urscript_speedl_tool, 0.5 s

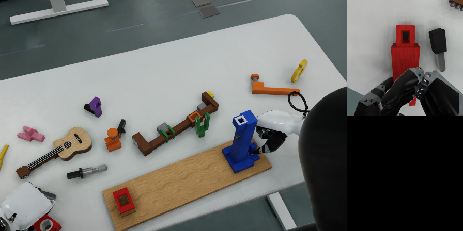R 196 814 481, -71 60 -35, -45 -1 89, 27, tips -46 124 178, -51 174 197, -52 124 145, -72 130 134, -91 136 124. L -311 842 300, 9 99 -5, 55 0 84, 37, tips 51 108 186, 55 181 196, 55 125 144, 76 130 135, 96 133 126. Camera 858, 0 82 58, 100 0 0

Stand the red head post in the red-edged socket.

speedl(in_tool([0.013, 0.004, -0.061, -0.13, 0.08, 0.01]), a=5) # right
rq_move(165) # right
set_thumb([0.000, 0.000, 0.000]) # right
set_index([0.000, 0.000, 0.000]) # right
set_middle([0.000, 0.000, 0.000]) # right
set_ring([0.000, 0.000, 0.000]) # right
set_little([0.000, 0.000, 0.000]) # right
speedl(in_tool([-0.031, 0.016, -0.035, -0.13, -0.24, -0.13]), a=5) # left
rq_move(255) # left
set_thumb([0.000, 0.000, 0.000]) # left
set_index([0.000, 0.000, 0.000]) # left
set_middle([0.000, 0.000, 0.000]) # left
set_ring([0.000, 0.000, 0.000]) # left
set_little([0.000, 0.000, 0.000]) # left
